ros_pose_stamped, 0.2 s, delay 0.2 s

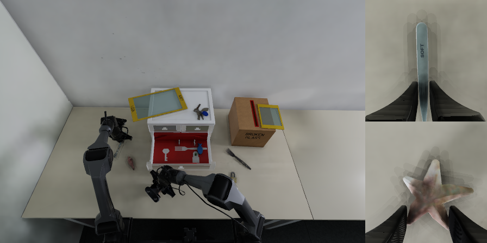R 191 111 28, 4 18 -98, 69 70 16, 42. L 460 364 36, 8 -1 -100, -20 -98 0, 11. Camera -100 12 1055, 57 -1 -82, 1 -100 2
right_pose: {position: {x: 0.1906, y: 0.1106, z: 0.0276}, orientation: {x: -0.374, y: -0.923, z: -0.092, w: 0.016}}
right_gripper: {position: 0.0417}
left_pose: {position: {x: 0.4600, y: 0.3642, z: 0.0359}, orientation: {x: 0.994, y: -0.101, z: 0.039, w: 0.003}}
left_gripper: {position: 0.0110}

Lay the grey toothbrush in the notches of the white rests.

right_pose: {position: {x: 0.1920, y: 0.1071, z: 0.0163}, orientation: {x: -0.374, y: -0.924, z: -0.085, w: 0.016}}
right_gripper: {position: 0.0549}
left_pose: {position: {x: 0.4603, y: 0.3642, z: 0.0361}, orientation: {x: 0.994, y: -0.101, z: 0.039, w: 0.003}}
left_gripper: {position: 0.0000}
